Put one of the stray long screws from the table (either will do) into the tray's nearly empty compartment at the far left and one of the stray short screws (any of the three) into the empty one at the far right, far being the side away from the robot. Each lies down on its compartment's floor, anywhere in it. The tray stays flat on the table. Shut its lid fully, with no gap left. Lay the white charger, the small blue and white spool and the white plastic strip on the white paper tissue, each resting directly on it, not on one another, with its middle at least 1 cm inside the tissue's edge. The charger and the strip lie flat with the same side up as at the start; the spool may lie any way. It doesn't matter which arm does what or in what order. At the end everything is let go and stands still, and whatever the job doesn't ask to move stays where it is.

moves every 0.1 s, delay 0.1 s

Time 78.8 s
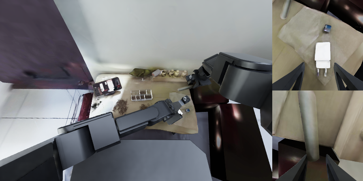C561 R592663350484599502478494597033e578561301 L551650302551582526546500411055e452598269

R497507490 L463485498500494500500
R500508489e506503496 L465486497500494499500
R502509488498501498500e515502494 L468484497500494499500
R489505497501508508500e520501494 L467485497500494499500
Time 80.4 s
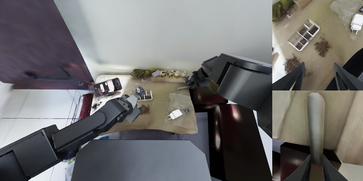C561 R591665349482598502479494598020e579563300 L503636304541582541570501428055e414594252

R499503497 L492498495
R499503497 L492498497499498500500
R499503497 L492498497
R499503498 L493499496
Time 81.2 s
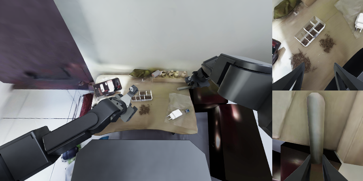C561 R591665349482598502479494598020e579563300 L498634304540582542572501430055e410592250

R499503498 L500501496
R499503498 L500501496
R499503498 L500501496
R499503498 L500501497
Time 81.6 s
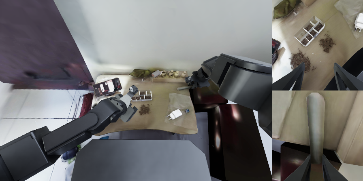C561 R591665349483598502479495598020e580563300 L498634304540582542572501430055e409592249

R499503498e495503500
R499503498e495503500
R502502498499496497500
R497502500
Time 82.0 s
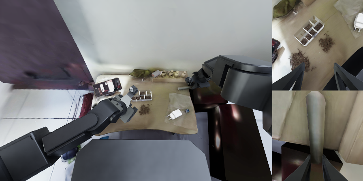C561 R591666348482598502480495598020e579563300 L498634303540582542572500430055e409592249

R497501500
R497501500
R497501501e495502501
R496501502e491503501
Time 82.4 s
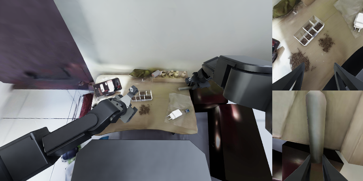C561 R591666348479598502483494598020e580563300 L498634303540582542572500431055e409592249

R503500502500496496500
R490498507502502503500
R494498506
R495497505
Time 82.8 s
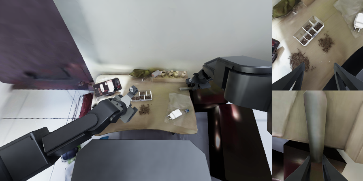C561 R593667347483599501480496598020e580563300 L498634303540582542572500430055e409592249

R496497505
R496497505e494501502
R497497505e492501502
R506498502500495495500
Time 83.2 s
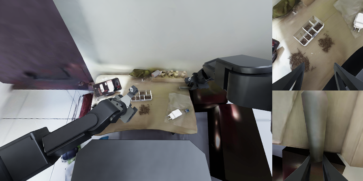C561 R591667347482598501480495598020e579563300 L498634303540582542572500431055e409592249

R501498504
R498499502e497503499
R503499502
R506500501
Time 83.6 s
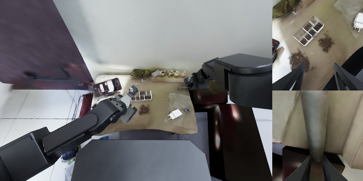C561 R591667347482598501479495598020e579563300 L498634303540582542572500431055e409592249

R502499502
R502499503e500503499
R501499502
hold
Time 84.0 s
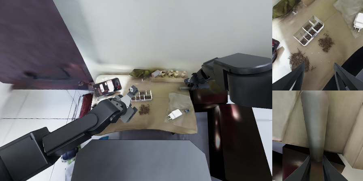C561 R591667347482598501479495598020e578563300 L498634303540582542572500431055e409592249

R503499502
R501499501
R501489499
R499479496e556469497
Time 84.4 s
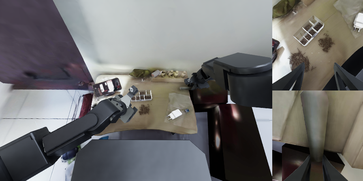C561 R590666347485599501479495598020e583560300 L498634303540582542572500431055e409592249

R498474491500501501500
R491479487500501498500
R476491478500501495500
R473497475501503490500
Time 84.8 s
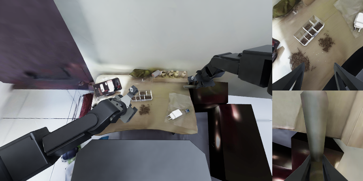C561 R594658345493600503484496599020e600551297 L498634303540582542572500431055e409592249

R471501470500503489500
R477507463498503488500
R481509463498503489500
R484506470499503490500
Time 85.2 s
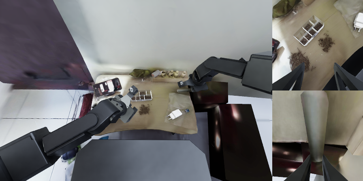C561 R586656337514599505489496599020e607552292 L498634303540582542572500431055e409592249

R488504477499503493500
R491506480499503494500
R494508482499502494500
R493509483499501496500
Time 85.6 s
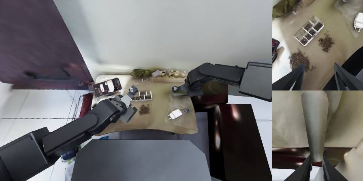C561 R583656330529596505494496600020e608556290 L498634303540582542572500431055e409592249

R492509484499501497500
R491510487
R491512490
R493513492
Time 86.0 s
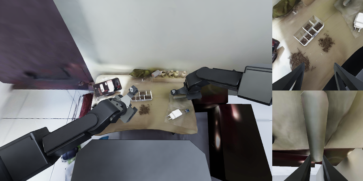C561 R582658328531595505495496600020e607558289 L498634303540582542572500431055e409592249

R495512493
R500510493
R501507494
R501507494
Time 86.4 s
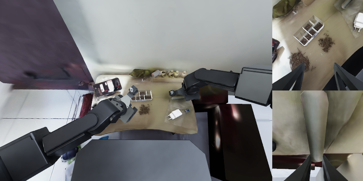C561 R580659328530595505495496600020e606559289 L498634303540582542572500431055e409592249

R500507494
R500506494
R499505495
R499503498
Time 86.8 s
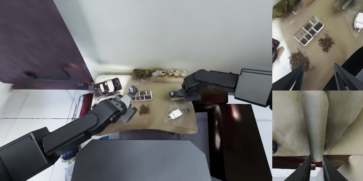C561 R580661326531595504495497600020e606560289 L498634303540582542572500431055e409592249

hold
hold
hold
R500501499500500500518
R500501500500500500518
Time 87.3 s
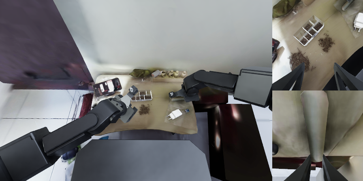C561 R580661326531595504495497600025e606560289 L498634303540582542572500431055e409592249

R500501500500500500512
hold
hold
hold
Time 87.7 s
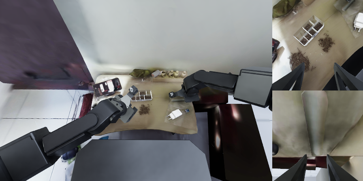C561 R580661326531595504495497600037e607560289 L498634303540582542572500431055e409592249

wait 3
R500483500
R500465500
R497454501
R502447509
R500464509
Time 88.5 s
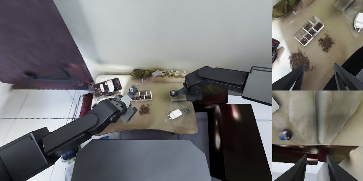C561 R580651324533594502496499600037e611556287 L498634303540582542572500431055e409592249

R499484506
R500495501
R501496501
R501496501
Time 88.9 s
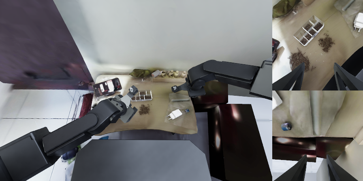C561 R580645326532595504495498600037e614553287 L498634303540582542572500431055e409592249

R501497501
R502496501
R503497502
R502498502
hold
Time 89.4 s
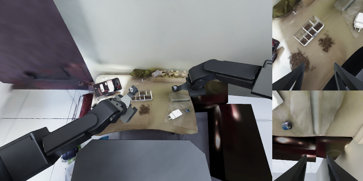C561 R580644326531595504495497600037e614552287 L498634303540582542572500431055e409592249

hold
hold
hold
hold
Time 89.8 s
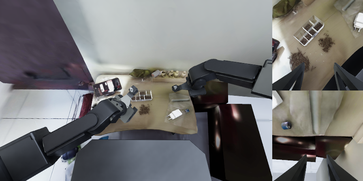C561 R580644326531595504495497600037e614552287 L498634303540582542572500431055e409592249

hold
hold
hold
hold
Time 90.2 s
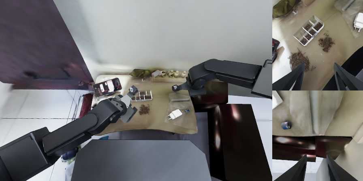C561 R580644326531595504495497600037e614552287 L498634303540582542572500431055e409592249

hold
hold
hold
hold
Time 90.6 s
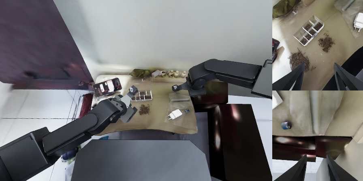C561 R580644326531595504495497600037e614552287 L498634303540582542572500431055e409592249

done
